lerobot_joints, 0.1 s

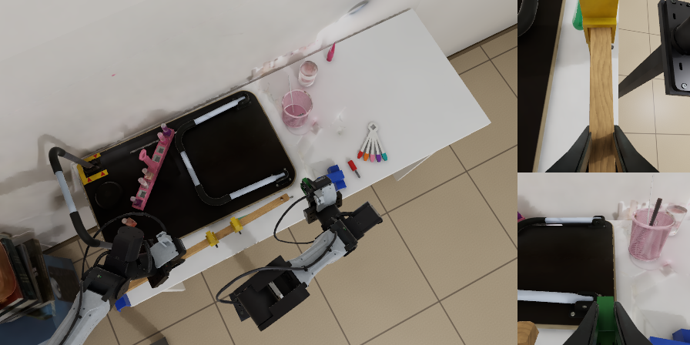R joints -80 78 38 -28 -69 -67, 195 -461 138, 94 3 -33, 3 -100 0, 12. L joints -48 89 57 -29 31 27, 178 -76 113, -10 -66 -75, -98 -5 18, 16. Camera 15 -224 1249, 23 -12 -97, -45 -89 0
{"right_j1.pos": -80.1, "right_j2.pos": 78.4, "right_j3.pos": 37.7, "right_j4.pos": -27.6, "right_j5.pos": -69.2, "right_j6.pos": -67.1, "right_grip.pos": 12, "left_j1.pos": -47.9, "left_j2.pos": 88.7, "left_j3.pos": 57.0, "left_j4.pos": -29.0, "left_j5.pos": 31.2, "left_j6.pos": 27.2, "left_grip.pos": 16}

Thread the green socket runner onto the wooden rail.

{"right_j1.pos": -79.5, "right_j2.pos": 73.8, "right_j3.pos": 34.3, "right_j4.pos": -27.6, "right_j5.pos": -71.8, "right_j6.pos": -66.7, "right_grip.pos": 8, "left_j1.pos": -47.9, "left_j2.pos": 88.7, "left_j3.pos": 57.0, "left_j4.pos": -29.0, "left_j5.pos": 31.2, "left_j6.pos": 27.2, "left_grip.pos": 0}
